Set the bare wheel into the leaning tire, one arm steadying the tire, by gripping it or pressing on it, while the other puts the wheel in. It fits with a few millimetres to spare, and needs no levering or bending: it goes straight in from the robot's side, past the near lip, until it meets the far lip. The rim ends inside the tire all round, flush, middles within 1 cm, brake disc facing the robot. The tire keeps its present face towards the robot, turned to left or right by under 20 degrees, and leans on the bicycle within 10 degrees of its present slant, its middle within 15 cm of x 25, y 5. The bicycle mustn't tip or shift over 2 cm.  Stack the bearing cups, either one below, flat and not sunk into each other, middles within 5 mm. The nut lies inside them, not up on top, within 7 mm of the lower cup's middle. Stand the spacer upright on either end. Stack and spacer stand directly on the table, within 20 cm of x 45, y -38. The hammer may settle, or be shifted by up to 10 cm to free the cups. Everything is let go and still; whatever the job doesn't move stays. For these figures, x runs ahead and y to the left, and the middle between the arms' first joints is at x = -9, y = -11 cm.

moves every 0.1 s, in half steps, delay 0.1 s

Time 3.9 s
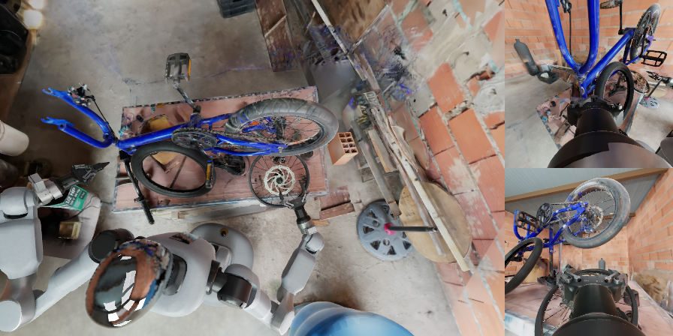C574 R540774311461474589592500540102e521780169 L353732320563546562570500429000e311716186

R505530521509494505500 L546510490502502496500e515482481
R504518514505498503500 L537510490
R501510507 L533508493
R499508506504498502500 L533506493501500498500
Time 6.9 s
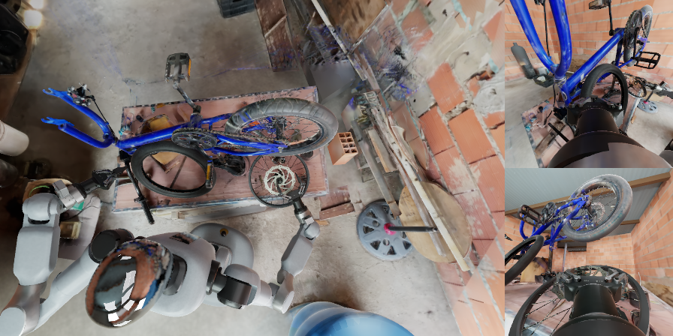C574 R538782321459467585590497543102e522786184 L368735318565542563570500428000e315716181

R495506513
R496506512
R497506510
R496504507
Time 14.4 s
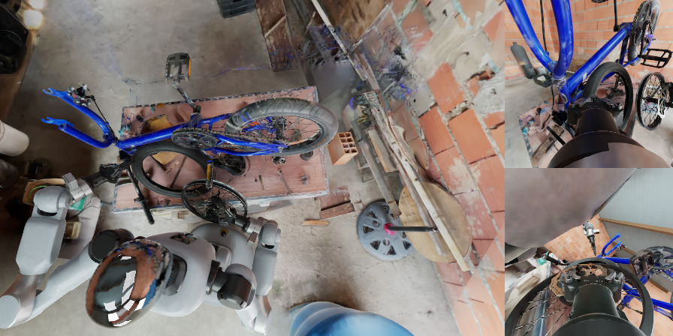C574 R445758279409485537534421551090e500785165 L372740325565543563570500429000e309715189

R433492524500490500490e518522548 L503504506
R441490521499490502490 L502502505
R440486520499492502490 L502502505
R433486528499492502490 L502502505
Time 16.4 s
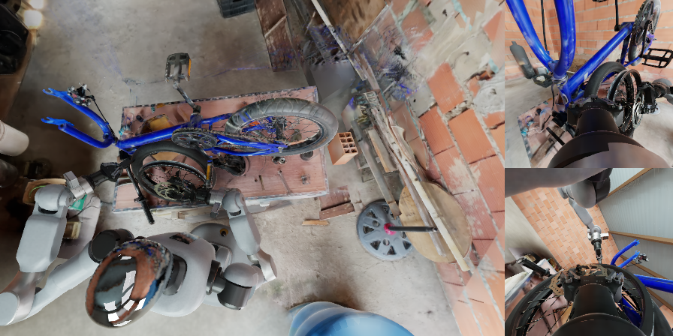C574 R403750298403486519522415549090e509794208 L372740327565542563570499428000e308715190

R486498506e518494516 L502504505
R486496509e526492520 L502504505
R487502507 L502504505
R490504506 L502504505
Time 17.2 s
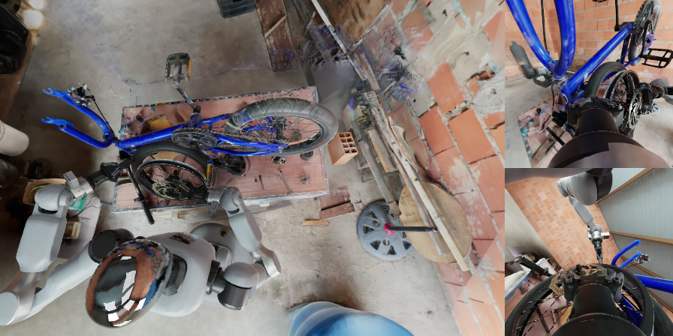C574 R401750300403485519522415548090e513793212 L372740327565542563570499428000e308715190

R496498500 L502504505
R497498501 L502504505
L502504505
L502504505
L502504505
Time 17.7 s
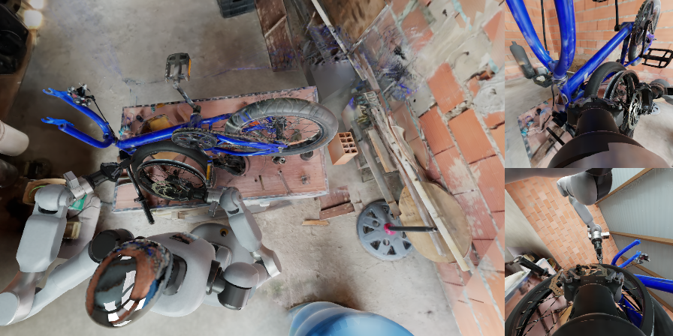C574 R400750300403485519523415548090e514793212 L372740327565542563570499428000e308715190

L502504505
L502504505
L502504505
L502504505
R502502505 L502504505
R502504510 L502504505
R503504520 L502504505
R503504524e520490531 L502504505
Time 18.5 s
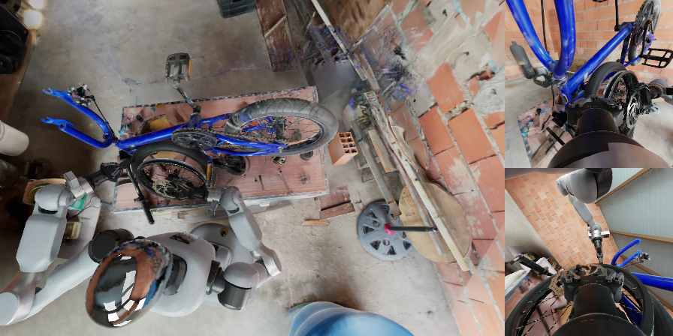C574 R400751302403485519523415548090e515792214 L372740327565542563570499428000e308715190

R503506524e523488533 L502504505
R503512520502498501490 L502504505
R500516518 L502504505
R500514518 L502504505
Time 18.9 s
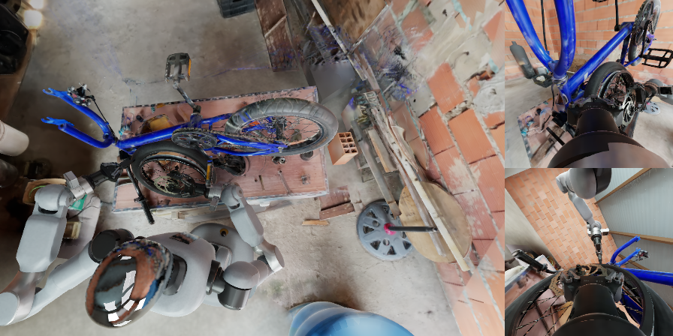C574 R401754307403484519523415548090e517791218 L372740327565542563570499428000e308715190

R500508518498502499490e514492516 L502504505
R501506519497504496490e519490515 L502504505
R502504513 L502504505
R502504510497504496490 L502504505
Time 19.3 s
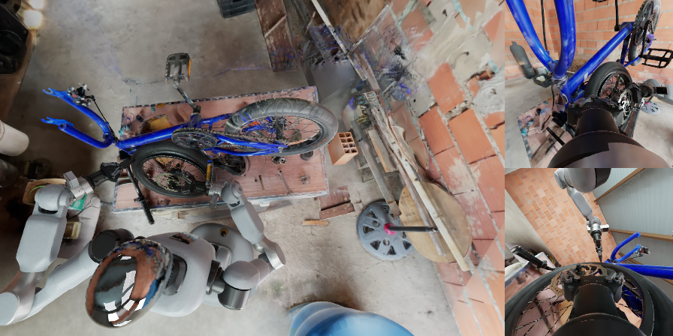C574 R401755310403486521523416549090e518790220 L372740327565542563570499428000e308715190

R500504513495506497490 L502504505
R501504512496506495490 L502504505
R502504513496506495490e513494505 L503502506
R502504513496506495490e513494505 L503502506
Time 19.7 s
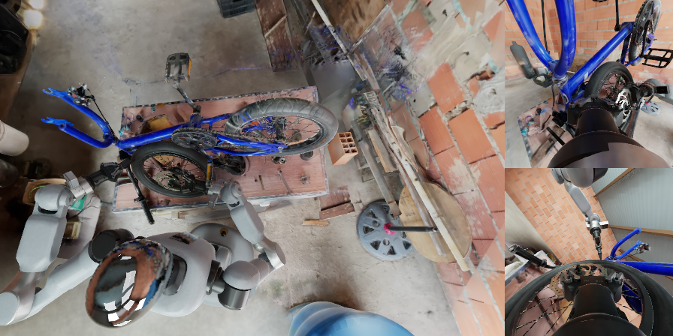C574 R401755312404488525523417550089e519790221 L371740327565542563570499428000e308715190

R503504511497506496490 L504502505
R503504508 L503504506
R502502505 L502504505
R502502505 L502504505
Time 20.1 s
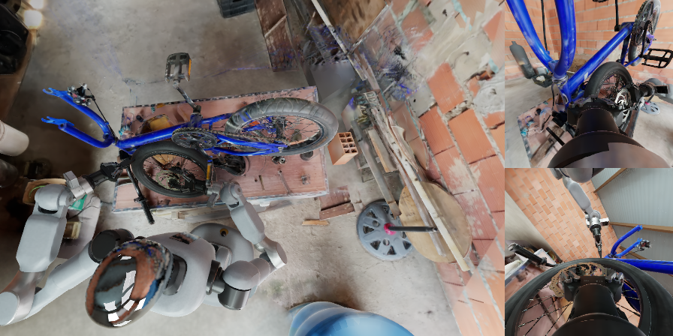C574 R401755313404490527523417551089e520790221 L372740327565542563570499428000e308715191

R502502505 L502504505
R503502506 L502504505
R503502506 L502504505
R502502505 L502504505
R502502505 L502504505
R502502505 L502504505
R502502505 L502504505
R502502505 L502504505
R502502505 L502504505
R503502504 L502504505
R503502504 L502504505
R502502505498502499514 L502504505
R502502505498502499513 L502504505
R503502504498500499511 L502504505
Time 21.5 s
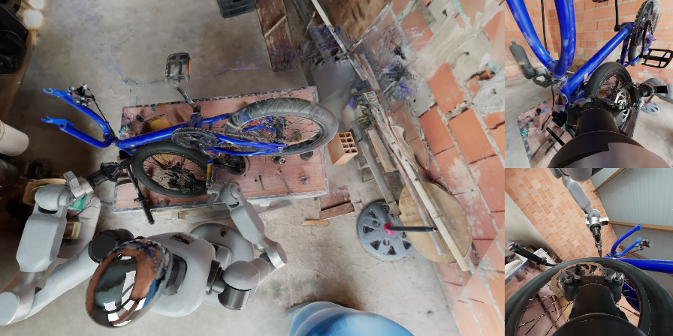C574 R401755314405490528524417551099e520790221 L372740327565542563570499428000e308715191

R501506498 L502504505
R501508498 L502504505
R501506498 L502504505
R501506498 L502504505
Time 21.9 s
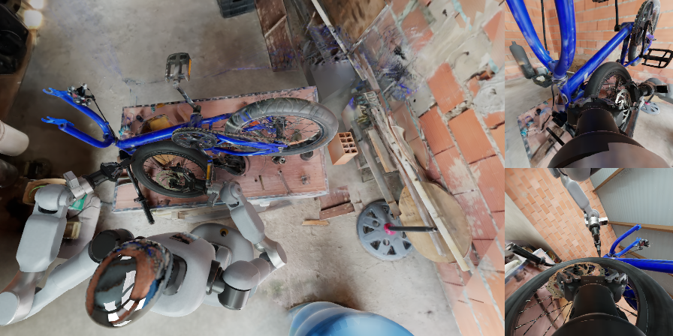C574 R401754314404490528524417551101e520789221 L372740327565542563570499428000e308715191

R501504494 L502504505
R503502490 L502504505
R517500477 L502504505
R529498466 L502504505
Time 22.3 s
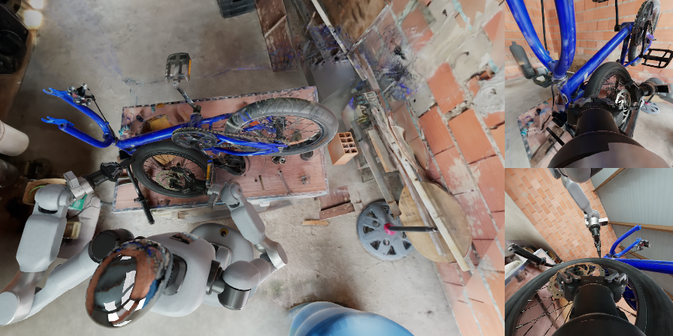C574 R404754311404490528523417551101e523788218 L372740327565542563570499428000e308715191

R547500462 L502504505
R557502460 L502504505
R549506471 L502504505
R549508471498502499500 L500502500
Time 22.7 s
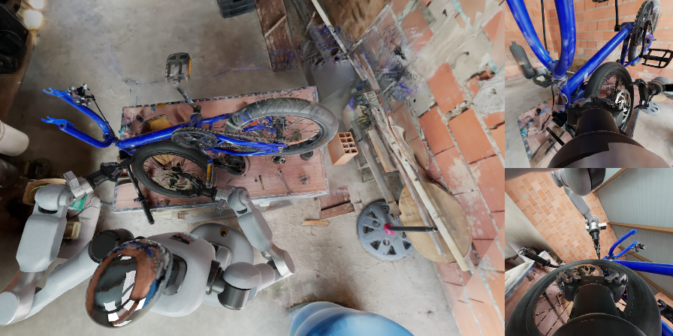C574 R414754304404490528523417551101e531785209 L372740327565542563570499428000e308715190

R557510469496502500500 L499500497
R555512472495502497500 L498498495
R556514475495504497500 L497492485500500500514
R560516473494504499500 L498488474500502500505
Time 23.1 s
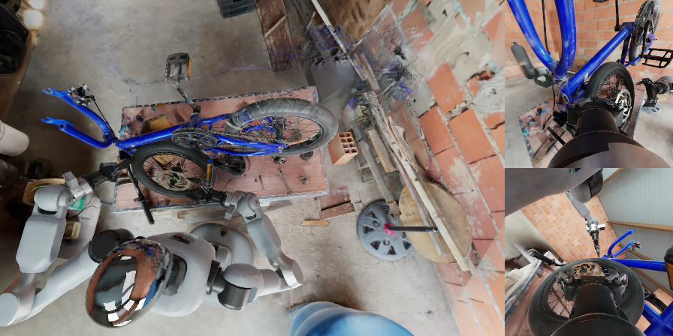C574 R424755300405491530524419553101e537780200 L371739326565542563570500429002e309715189

R553518476494504499500 L497490476
R555518477494504499500 L496490478500500500505
R563518474492506498500 L497490476500500500509
R557520478492506498500 L498492478500500500508
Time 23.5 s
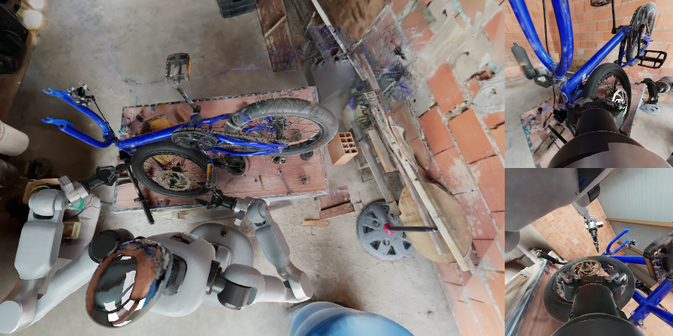C574 R437758295406493534526421556101e545770189 L369737320565542564570500429009e313715184

R557518482490506497500e525456452 L498492478498502499519
R565520489484508496500 L498490478498502499518
R556520493486508497500 L495492484500500500512
R556522500483512498490 L495494484500500500519
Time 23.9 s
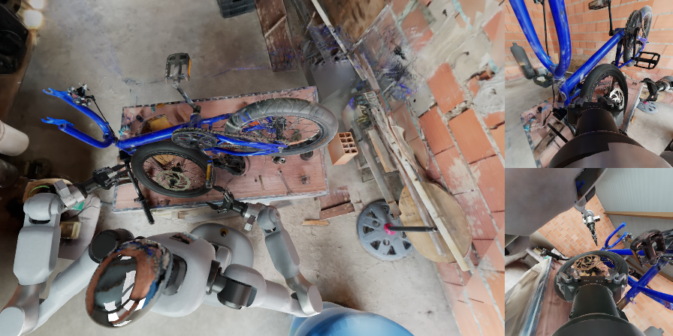C574 R449761293408498540529427562100e552759180 L368735317565542563570500428029e316715180

R565524505479514498490 L497492480500500500516
R561524505480512496492 L498492483500500500512
R560524507480512496491e518448474 L500494487500502500510
R566526508478514495493e517444473 L503496490500502500507
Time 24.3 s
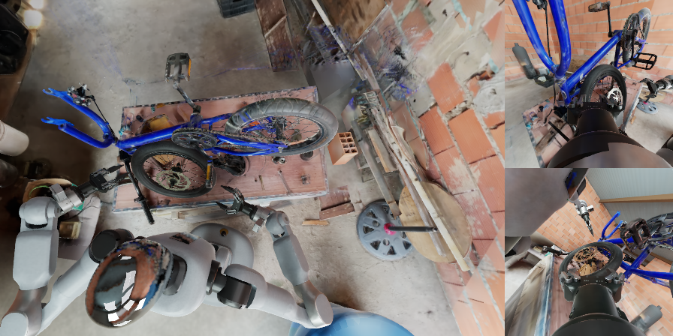C574 R460764294412504547533434568090e556749176 L368734314565542563570500428045e318715177

R560526507480514494495 L499498493500500500505
R561526505480514496492 L500498496
R567526506477514497493 L504500497
R561526505478512495495 L504500497
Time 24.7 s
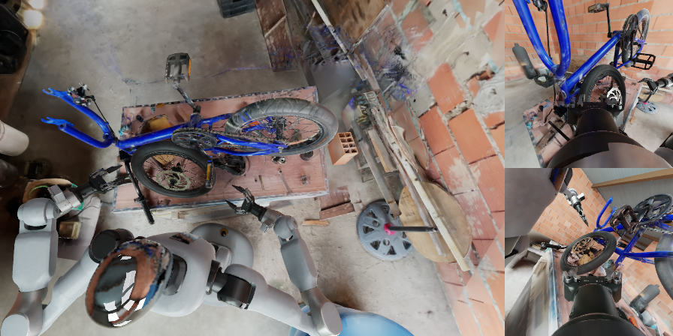C574 R474768296418514555540445574080e561735172 L367733313565542564570500429049e319715177

R562526508478512495492e514440494 L504500497
R566526508477514497493e507448490 L504500497
R562524508480514496495
R559528508480512494494
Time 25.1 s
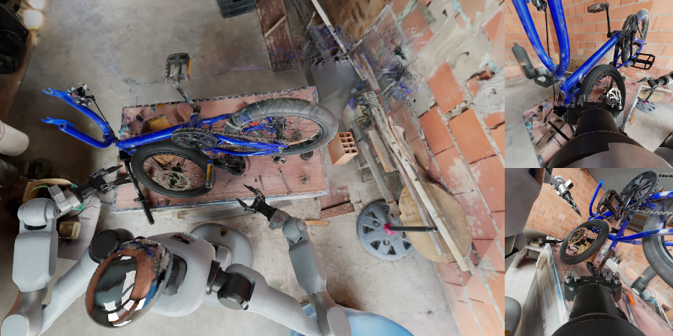C574 R485771298423523560545454576073e563726171 L367733313565542563570500429049e319715177

R564528516480512496495
R559522517483510498500
R557524521486510497495
R561528525483512498500
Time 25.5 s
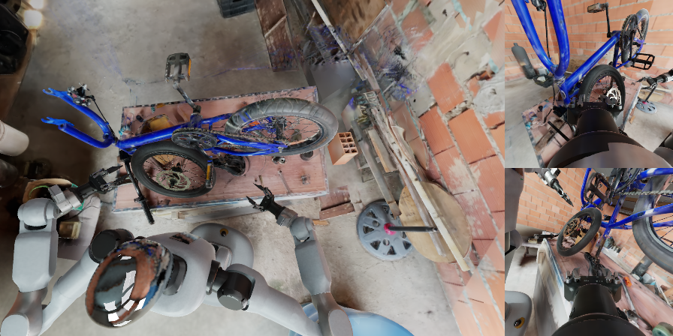C574 R498776303429532562552464578066e564721172 L368733313565542563570500428049e319715177

R556526523483510498500
R557526521484510496500
R562528524482510495500
R556524523484510496500
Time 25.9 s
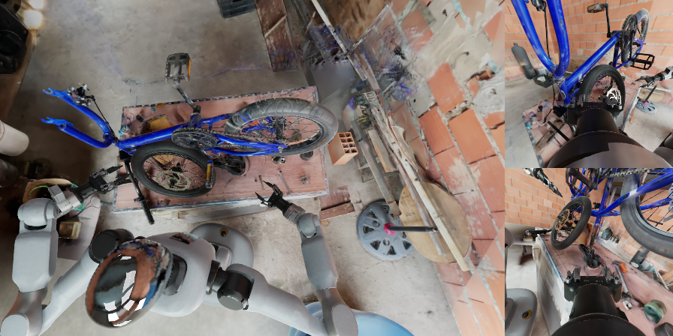C574 R508779307433539563556471577065e567714178 L368733313565542563570500428049e319715177

R559526524484510496493
R562530524481510497493e515420567
R560532520484508496495
R559530522484510496500
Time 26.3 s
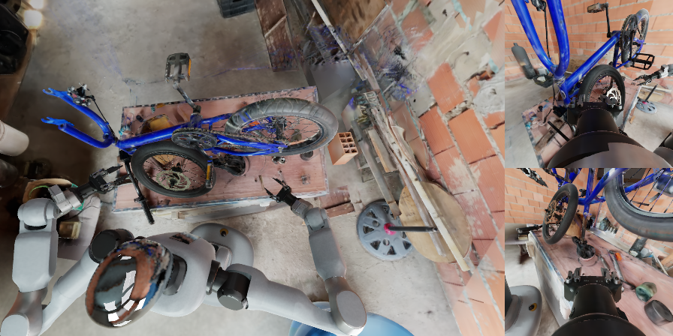C574 R520784313439548563562479576058e570700190 L368733313565542563570500428049e319715177

R564530525481512497500
R556524523484510496500
R557526521484508496493
R562528524483510498493
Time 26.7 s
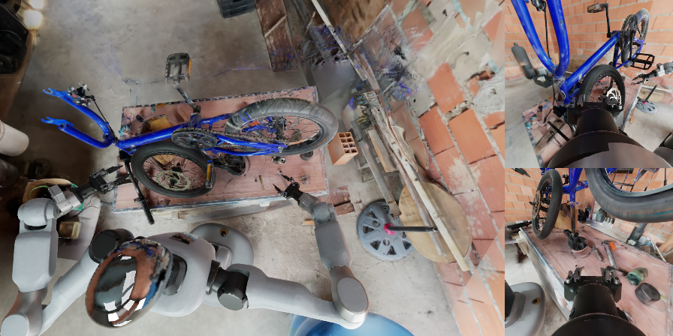C574 R532788318444555562567487573055e570694200 L368733313565542563570500428049e319715177

R560526523484510496495
R554530526484510496500
R555532533481510497500
R543528525486508497500
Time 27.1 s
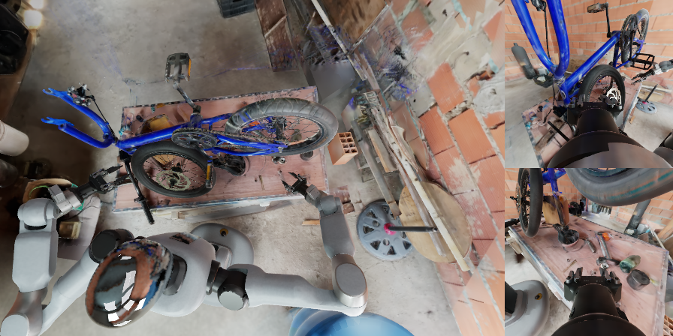C574 R541793324449562559572494569052e570690209 L368733313565542563570500428049e319715177

R527532535488506496500
R516540542488506498500
R511532540490504497500
R509530530493504496500e496512541
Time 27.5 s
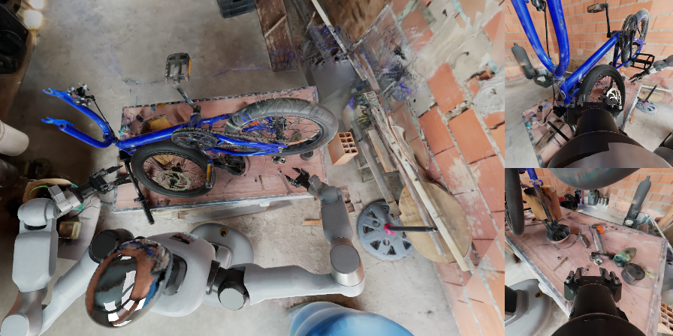C574 R545799332452567557575497566052e569690222 L368733313565542563570500428049e319715177

R506526528494504499500e496514534
R502522526496504500500
R503520520
R503518515496502498500
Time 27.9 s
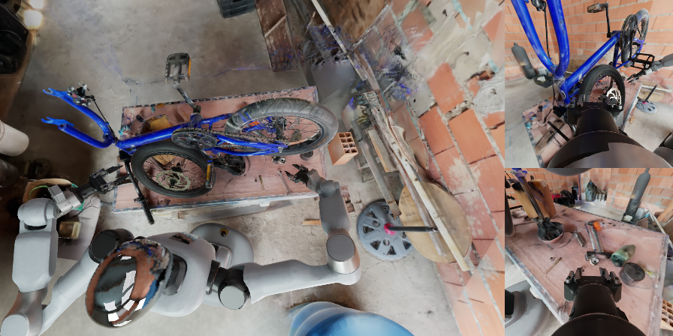C574 R545802337454569556576498565052e568691228 L368733313565542563570500428049e319715177

R503514511
R503510511496502500500
R503510508
R501508507
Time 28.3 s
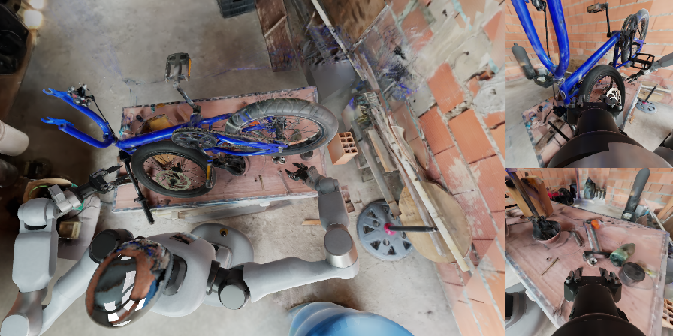C574 R545804339455570555577499564052e567692231 L368733313565542563570500428049e319715177

R502510505
R502510505
R502508505498500499500
R501504503
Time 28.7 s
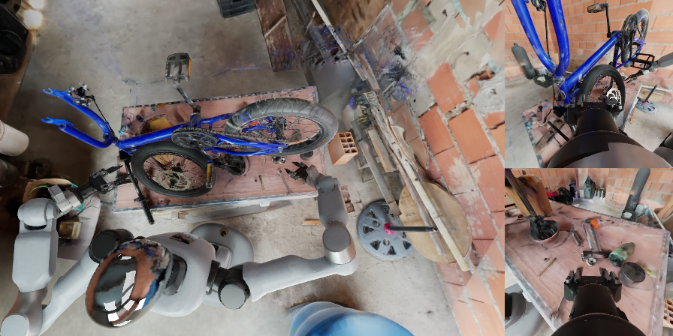C574 R546805341455570555577500564052e567692233 L368733313565542563570500428049e319715177

hold
R501504498
R501504498
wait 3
R496506503
R492512507
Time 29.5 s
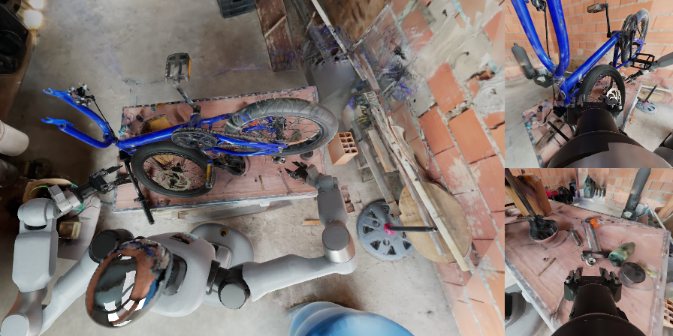C574 R545806341455571554577500564052e566693235 L368733313565542563570500428049e319715177

R486524518
R482532526
R480530526
R481522524
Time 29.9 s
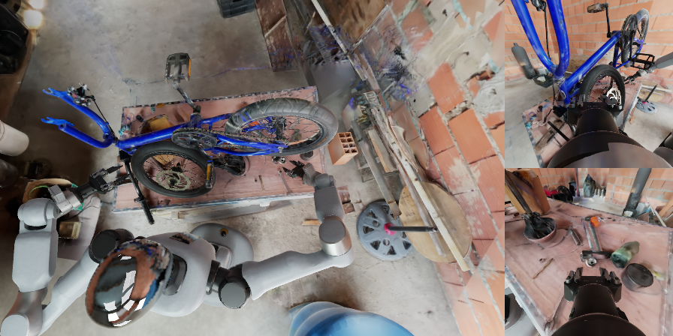C574 R542811345455571554577500564052e565695239 L368733313565542563570500428049e319715177

R483514523
R484512521
R489508517
R493504512
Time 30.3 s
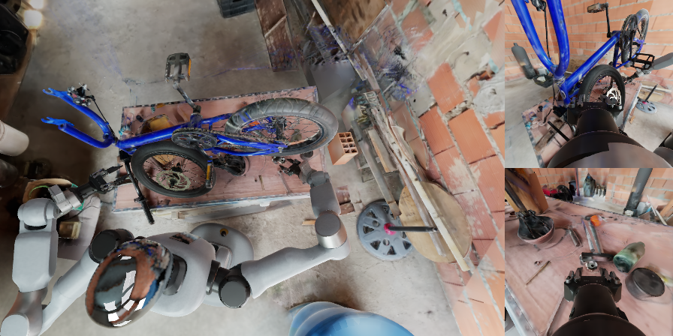C574 R539814348455571554577500564052e563698244 L368733313565542563570500428049e319715177

R498500508
R500500504
R501498503500502500492
R499498502500502500492
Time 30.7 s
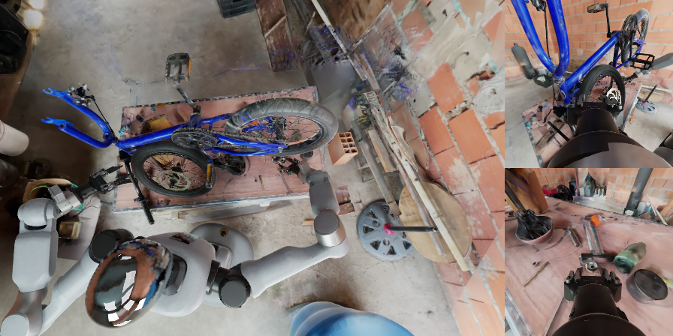C574 R539814349455571554577500563050e563698245 L368733313565542563570500428049e319715177

R499498502500500500484
R501498503500500500484
R501498503500500500484
R499498502500500500484
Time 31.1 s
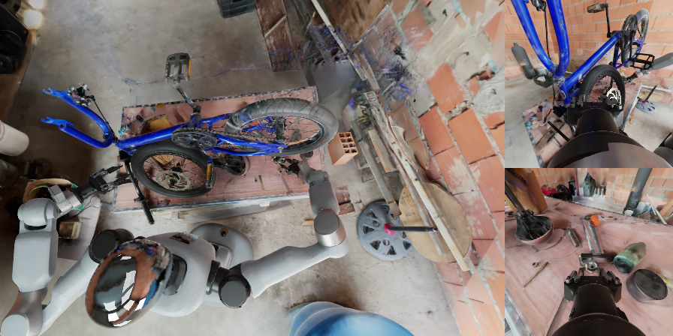C574 R539814349455571554577500563039e563698245 L368733313565542563570500428049e319715177

R499498502500500500492
R499498502500500500492
R503498495500500500492
R507498490
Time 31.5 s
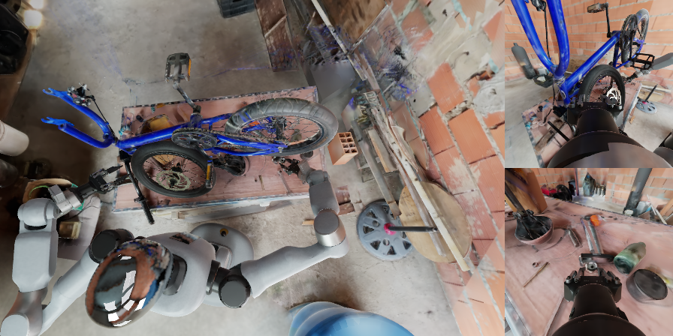C574 R539814349455571554577501563039e563698244 L368733313565542563570500428049e319715177

R517498480
R527498471
R530500468
R528504465
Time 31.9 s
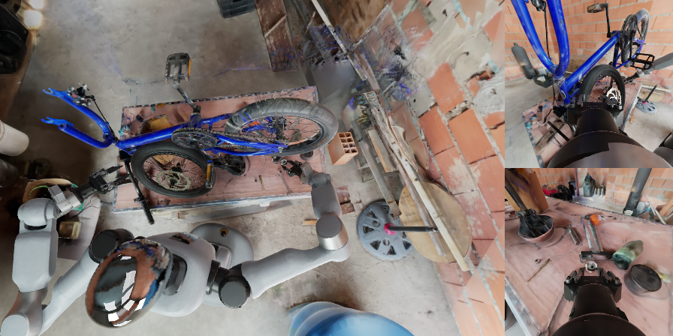C574 R543814345455571554577500563039e565697241 L368733313565542563570500428049e319715177

R522502471
R516502479
R507502488500500500514
R504502493500500500513
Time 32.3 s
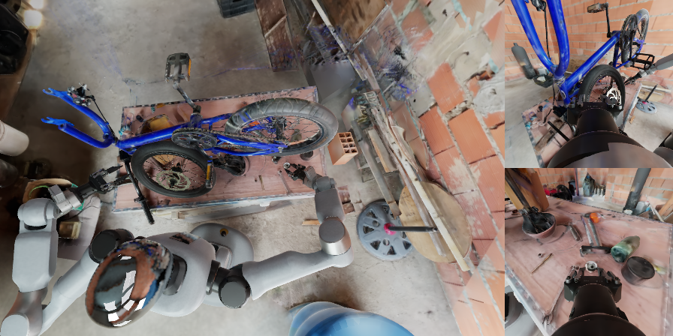C574 R545814341455571555578500563045e566697238 L368733313565542563570500428049e319715177

R503502495500500500510
R503502495
R503502495
R503502495
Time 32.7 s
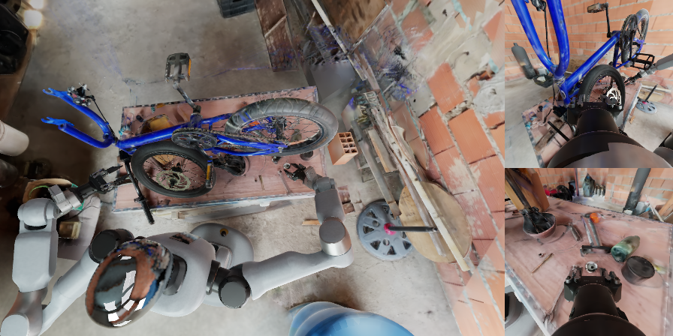C574 R546814341455571555578500563050e566697238 L368733313565542563570500428049e319715177

R504502497
R504494497
R505486494
R501474494500506500500
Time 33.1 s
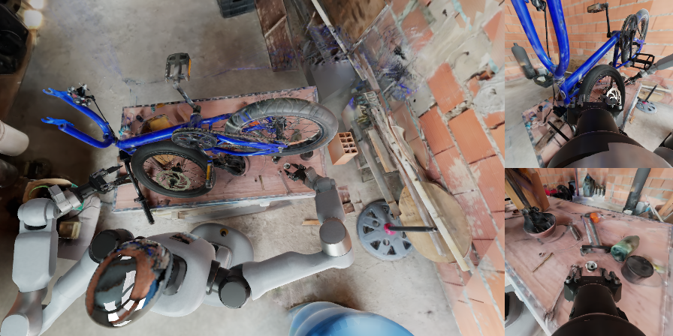C574 R547812340456571555578500562050e566695235 L368733313565542563570500428049e319715177

R495470493498510499500
R476478499496520498492
R463488506494530499492e506486467
R448494504493532501484e505492473
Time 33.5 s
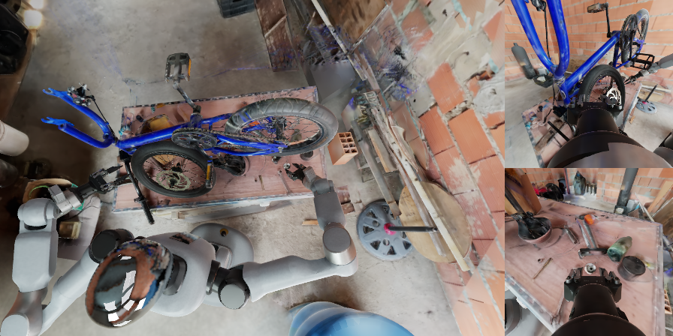C574 R545809340466573559586500550045e567692231 L368733313565542563570500428049e319715177

R446492508496532500484
R444492507496530500484
R445496505496528500484
R460496504496516500486
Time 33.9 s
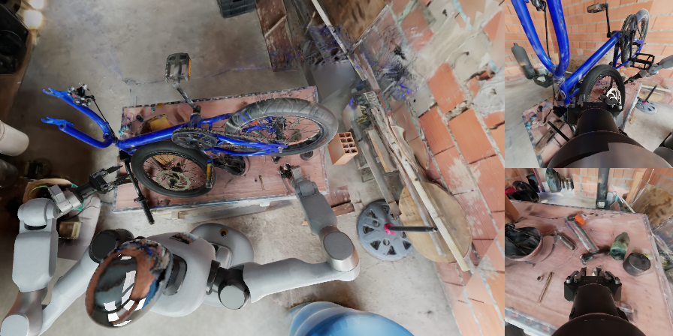C574 R537808343482575563596500527024e567691229 L368733313565542563570500428049e319715177

R462498503497506501489
R477500506498506499494
R472502506497504501500
R476502503497504501500
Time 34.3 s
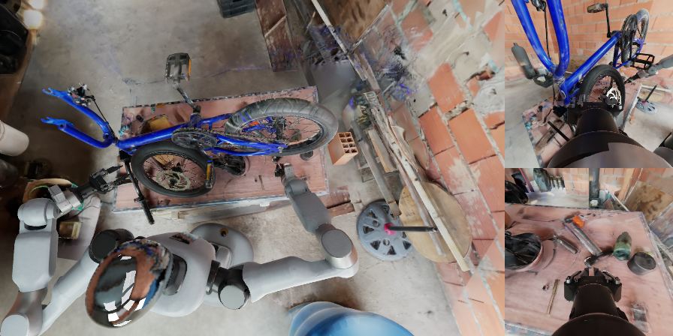C574 R532807344485576563597500523013e567691232 L368733313565542563570500428049e319715177

R480502503
R484502501500502500500
R486502501
R483502502500502500500
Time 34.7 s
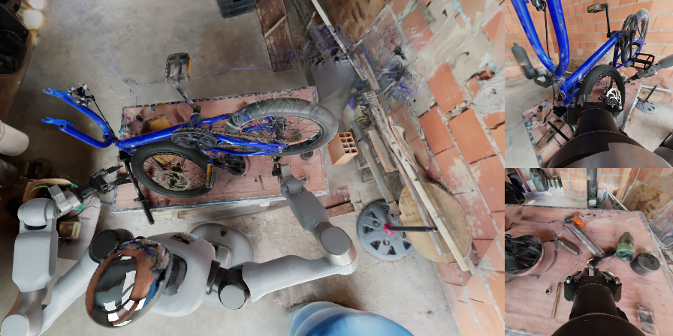C574 R529807344487576563598500520013e566691234 L368733313565542563570500428049e319715177

R482502504
R485502503
R493502501
hold
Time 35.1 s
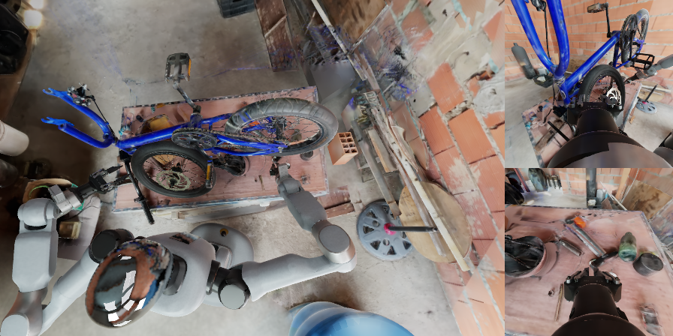C574 R527808345487576563598500520013e566691235 L368733313565542563570500428049e319715177

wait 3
R495502504497504501500
R495504509
R492508519500506500500
R495514522500512500500
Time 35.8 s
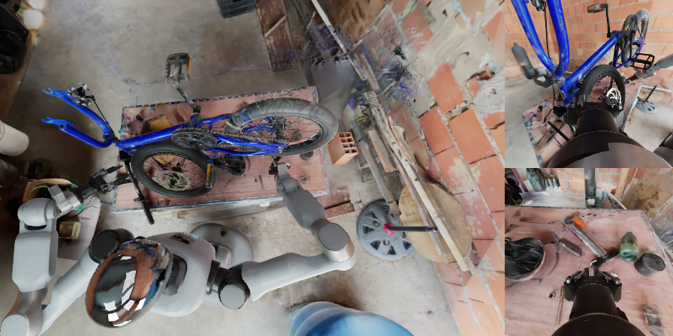C574 R527808347489577563599500516013e565691237 L368733313565542563570500428050e319715177

R492514523500510500500
R493514521500506500500
R498514517
R500514513
